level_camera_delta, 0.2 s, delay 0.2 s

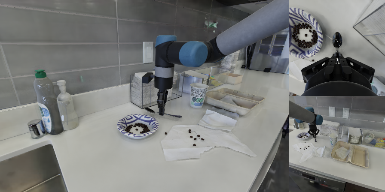R 80 285 559, 0 100 0, 26 0 96, 7. Camera 322, 0 36 93, 100 -1 0

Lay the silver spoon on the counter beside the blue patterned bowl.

R486515486500508500493
